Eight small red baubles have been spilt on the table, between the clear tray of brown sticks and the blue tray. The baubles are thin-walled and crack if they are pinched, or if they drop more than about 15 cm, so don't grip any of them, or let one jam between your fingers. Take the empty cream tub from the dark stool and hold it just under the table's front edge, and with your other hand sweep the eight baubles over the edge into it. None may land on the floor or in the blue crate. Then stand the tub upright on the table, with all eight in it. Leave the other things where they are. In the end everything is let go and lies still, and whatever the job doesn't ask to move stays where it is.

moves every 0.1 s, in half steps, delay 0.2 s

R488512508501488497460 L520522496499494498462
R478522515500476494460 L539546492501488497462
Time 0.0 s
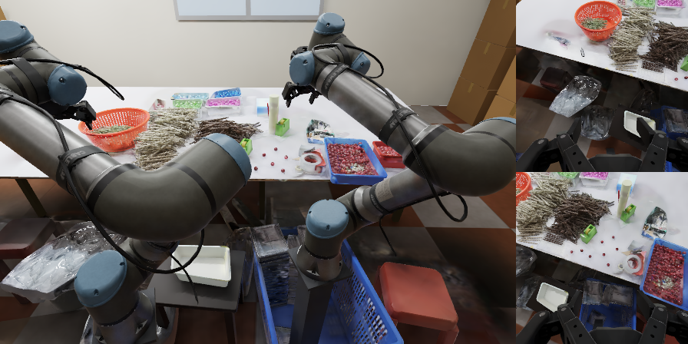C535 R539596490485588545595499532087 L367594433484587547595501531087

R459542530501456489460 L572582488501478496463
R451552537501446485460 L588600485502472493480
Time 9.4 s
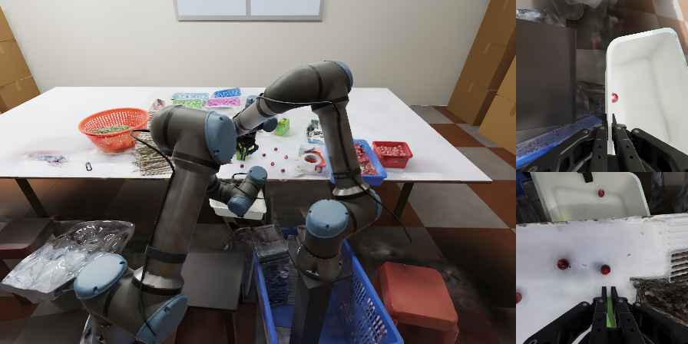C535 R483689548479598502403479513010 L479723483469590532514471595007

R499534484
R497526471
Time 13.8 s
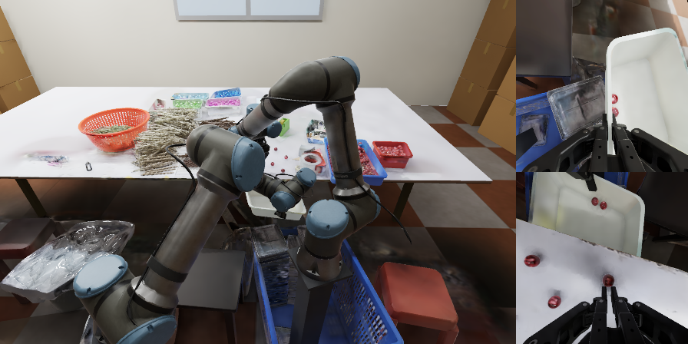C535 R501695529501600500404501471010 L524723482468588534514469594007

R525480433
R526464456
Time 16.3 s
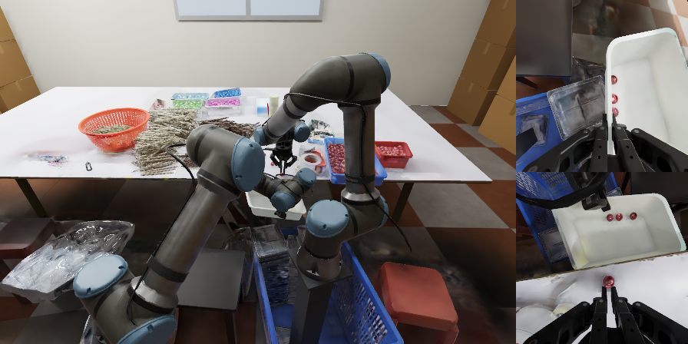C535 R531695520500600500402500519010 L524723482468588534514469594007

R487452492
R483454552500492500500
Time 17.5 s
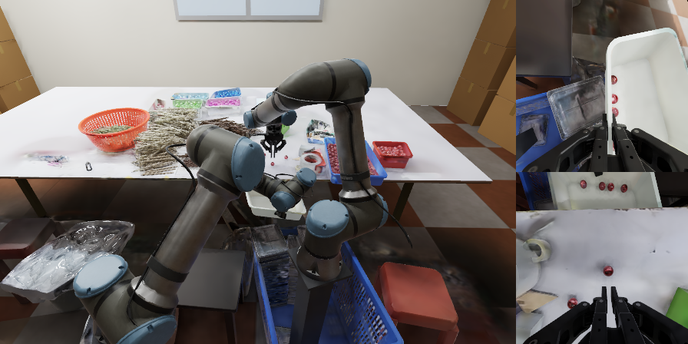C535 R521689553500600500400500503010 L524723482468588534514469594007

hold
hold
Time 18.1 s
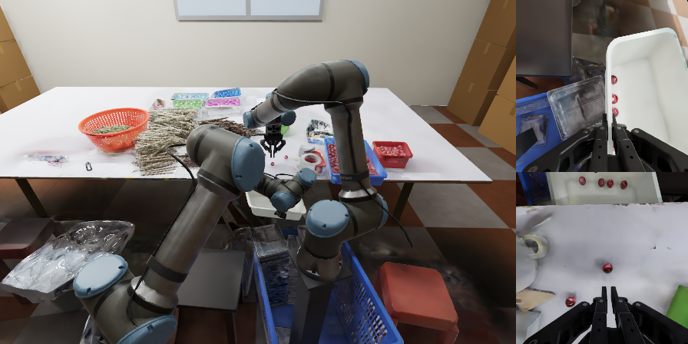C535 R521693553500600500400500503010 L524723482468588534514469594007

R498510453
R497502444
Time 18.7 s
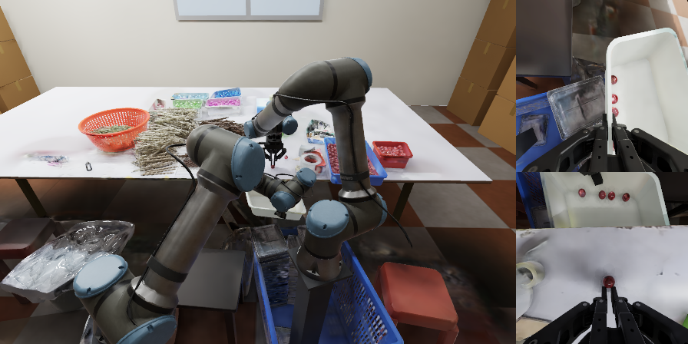C535 R521695537500600500400500503010 L524723482468588534514469594007

R496496394
R496494409
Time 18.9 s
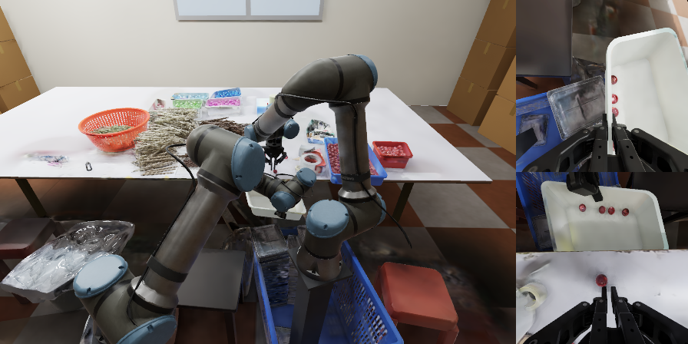C535 R521695524500600500400500503010 L524723482468588534514469594007

R493470464
R490448507
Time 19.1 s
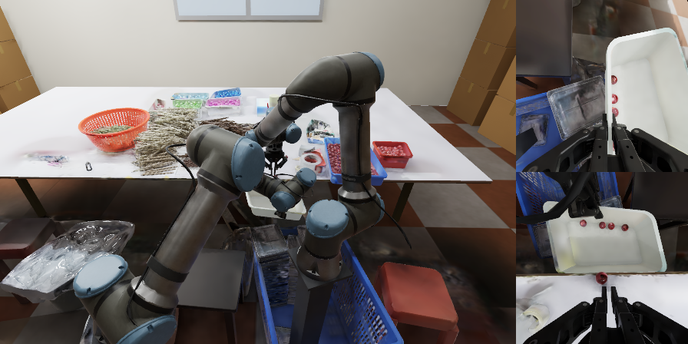C535 R520695518500600500400500503010 L524723482468588534514469594007

R482454577500494500500
R480478609500490500500
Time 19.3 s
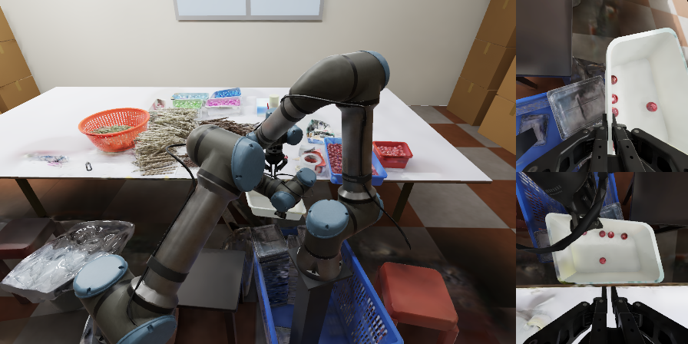C535 R519691518500600500400500503010 L524723482468588534514469594007

R475498646500488500500
R473500653500488500500
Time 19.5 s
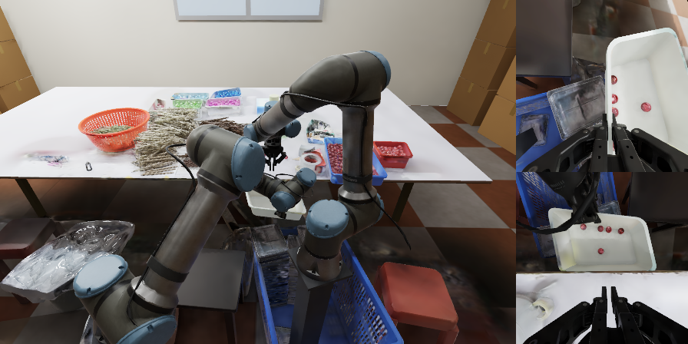C535 R518688527500600500400500500010 L524723482468588534514469594007

R473502660500486500500
R474502655500486500500
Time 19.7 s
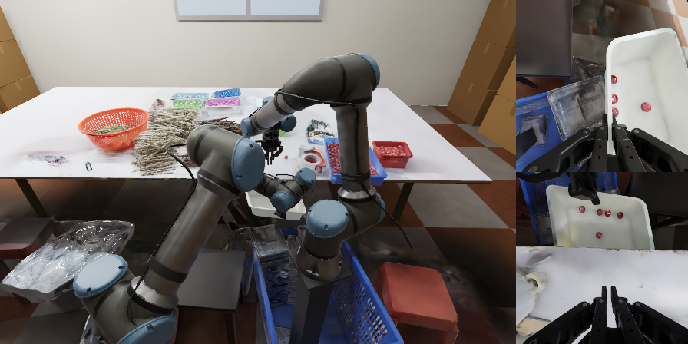C535 R514687545500600500400500495010 L524723482468588534514469594007

R476504638499488498500
R480504622499490498500
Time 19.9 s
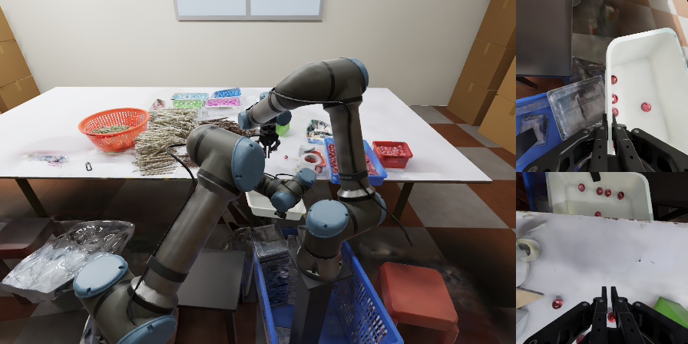C535 R512687559500600500400500491010 L524723482468588534514469594007

R485510591500494500500
R488516573
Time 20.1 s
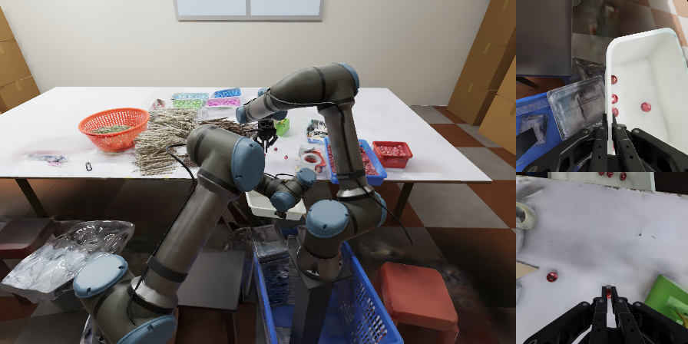C535 R510687567500600500401500488010 L524723482468588534514469594007

R493514536
R497506518
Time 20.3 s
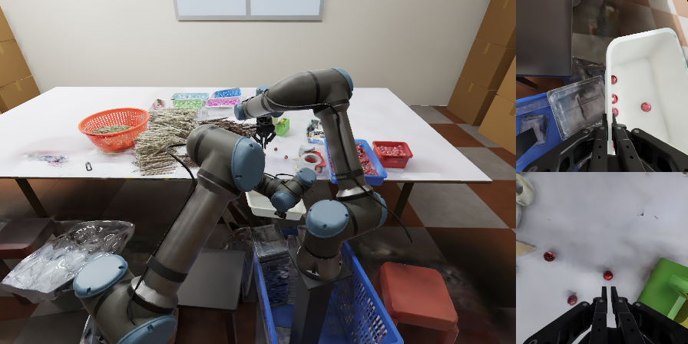C535 R509689575500600500401500487010 L524723482468588534514469594007

hold
hold
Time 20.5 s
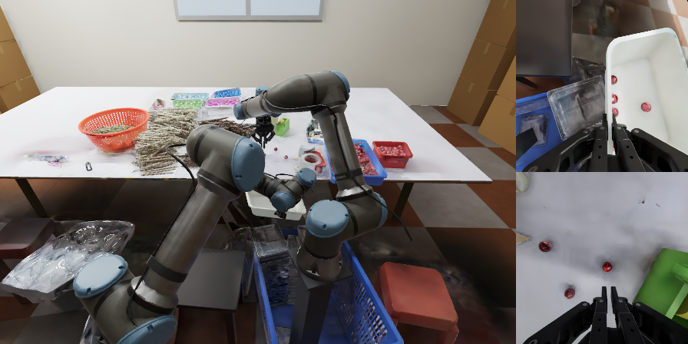C535 R509689576500600500401500487010 L524723482468588534514469594007

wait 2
R501518497
R503534495
R504536480
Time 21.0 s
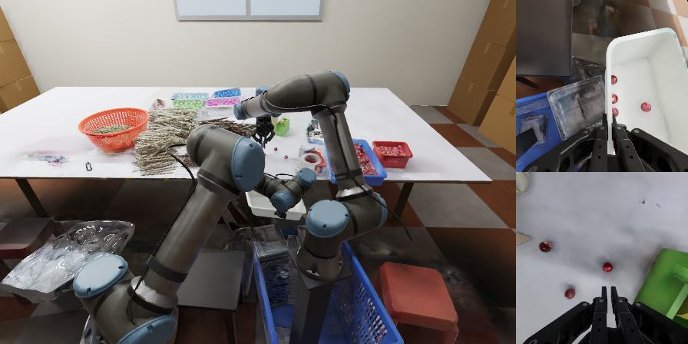C535 R509691576500600500401500487010 L524723482468588534514469594007

R504526467
R506512452
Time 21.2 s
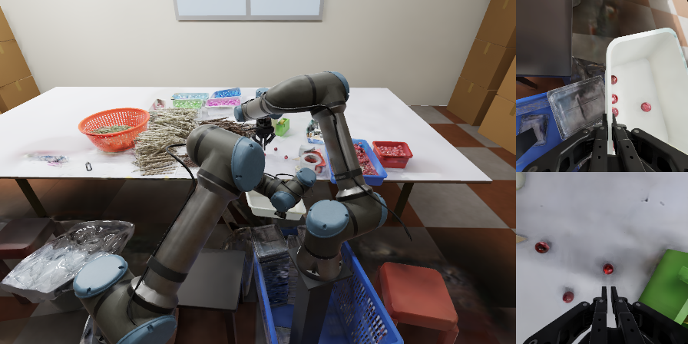C535 R509694575500600500401500487010 L524723482468588534514469594007

R505500448
R508496426
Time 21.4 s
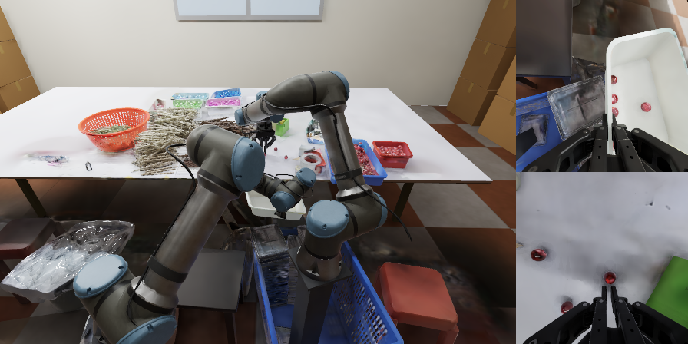C535 R510696570500600500401500487010 L524723482468588534514469594007

R510496407
R511496389
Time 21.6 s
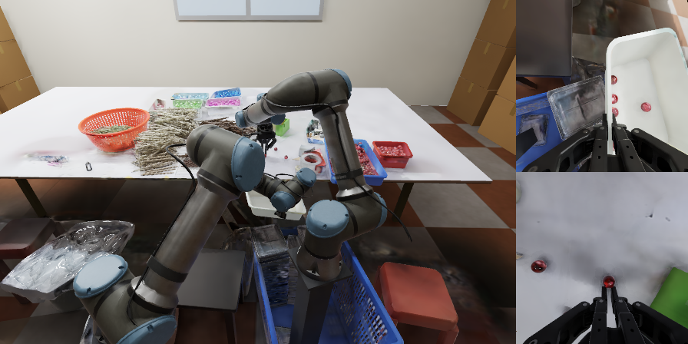C535 R511696565500600500401500487010 L524723482468588534514469594007

R514494384
R513496383
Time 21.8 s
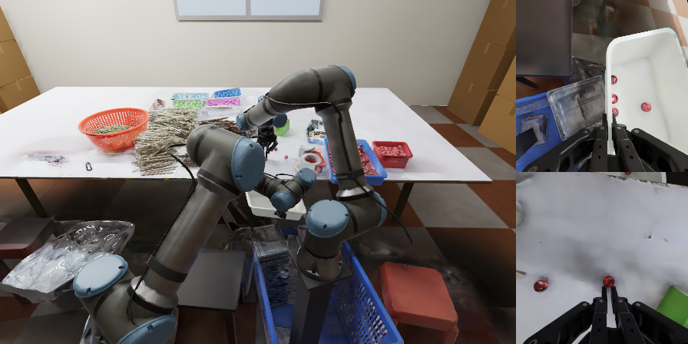C535 R513696553500600500401500487010 L524723482468588534514469594007

R515496382
R513496383
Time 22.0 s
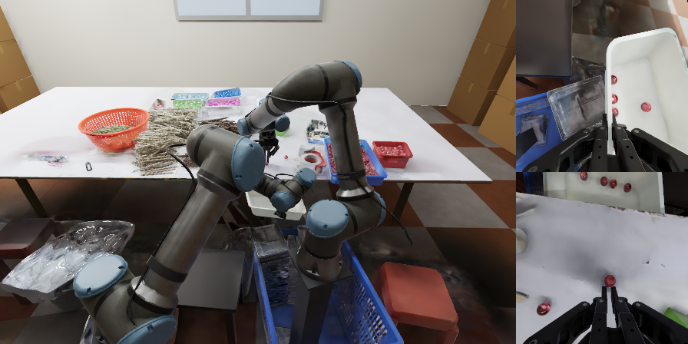C535 R514695542500600500401500487010 L524723482468588534514469594007

R515496382
R512496393
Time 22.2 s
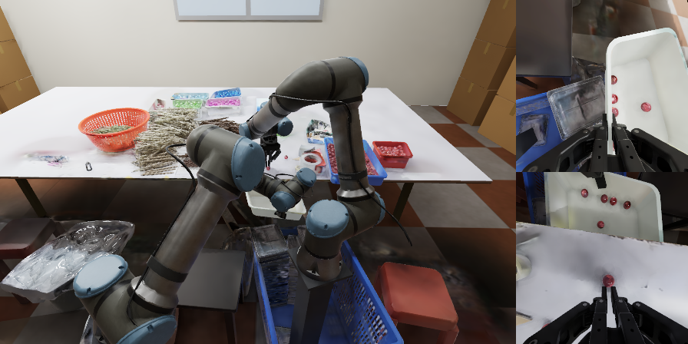C535 R515695531500600500401500487010 L524723482468588534514469594007

R512496404
R514474452
